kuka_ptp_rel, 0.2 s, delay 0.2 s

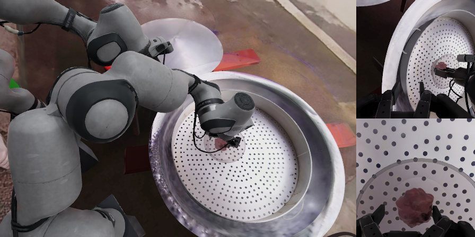R joints 39 39 -44 -115 42 137 -55, 587 -340 74, -2 2 -100, 40 -92 -3, 89. L joints -33 3 -3 -129 -26 155 -46, 496 -86 285, 22 -39 -89, 45 -77 45, 41. Camera 227 -464 902, 31 37 -88, 77 -64 0

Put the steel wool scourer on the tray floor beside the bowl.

R: PTP_REL {A1 -0.28, A2 -0.13, A3 0.23, A4 0.00, A5 -0.06, A6 0.01, A7 -0.23}
L: GRIP(40.4)
